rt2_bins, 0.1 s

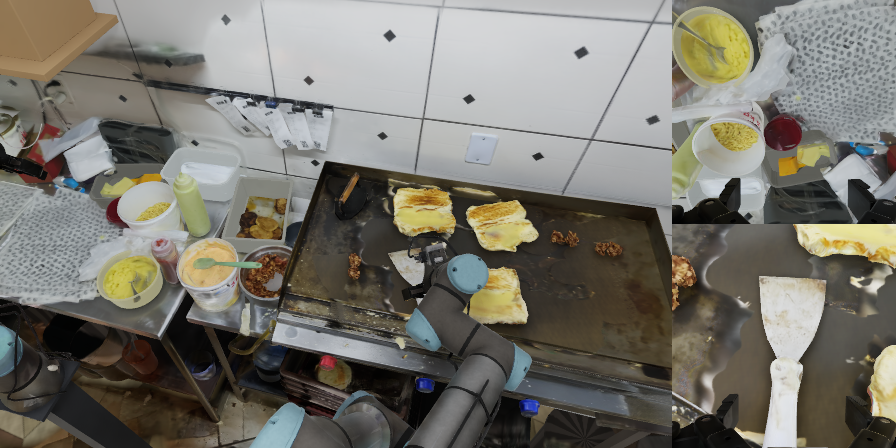R 409 -460 57, 40 16 -90, 47 -88 5, 88. L 380 573 258, 47 2 -88, 0 100 2, 88. Camera -236 -382 1045, 62 16 -77, 24 -97 0

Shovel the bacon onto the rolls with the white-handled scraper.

0 128 128 127 129 128 126 0 128 128 128 128 128 128 0
